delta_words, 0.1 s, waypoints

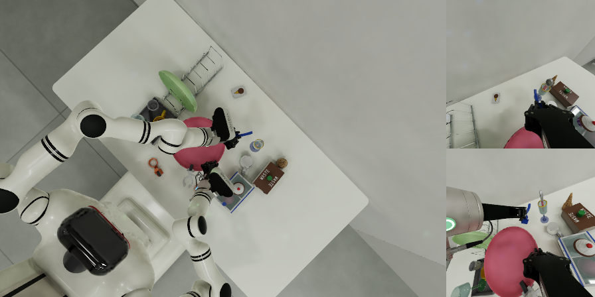R -14 1233 32, 19 81 56, 60 35 -72, 4. L 62 1188 132, 58 81 11, 26 -5 -96, 11. Camera 1354, 1 100 7, 100 -1 0

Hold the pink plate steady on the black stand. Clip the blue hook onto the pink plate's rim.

R right 0 tipaway 0 close 4 L right 1 down 10 near 2 tipaway 1 cw 2 tipright 1 close 11
